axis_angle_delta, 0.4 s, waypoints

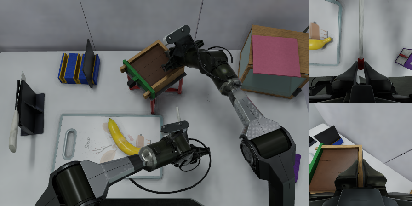R 547 -25 191, 57 47 -67, 64 -77 0, 10. L 231 -75 92, 11 -17 -98, 14 -97 19, 17. Camera 5 4 999, 41 2 -91, 2 -100 -2

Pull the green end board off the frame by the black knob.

right rotation: 0.25 0.19 0.95 0.1; gripper: 0.0
left position: 1.0 1.9 -3.4; rotation: 0.47 0.16 -0.87 18.4; gripper: 0.0
